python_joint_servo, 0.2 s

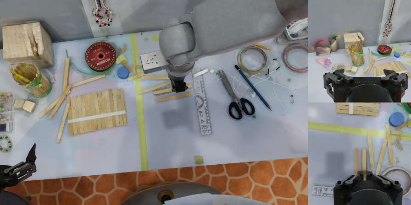R joints 36 82 -115 93 79 -35 -16, 409 -71 21, 0 0 -100, 100 1 0, 8. L joints 129 -71 -75 -137 -29 31 30, 304 340 182, 79 -21 -57, -26 -97 0, 102. Camera 95 52 1004, 28 -6 -96, -20 -98 0
right.servo_j([0.621, 1.434, -2.004, 1.626, 1.379, -0.619, -0.280])
right.gripper.move(0.008)
left.servo_j([2.251, -1.247, -1.307, -2.393, -0.508, 0.548, 0.526])
left.gripper.move(0.102)

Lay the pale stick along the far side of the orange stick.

right.servo_j([0.616, 1.436, -2.001, 1.633, 1.386, -0.622, -0.261])
right.gripper.move(0.002)
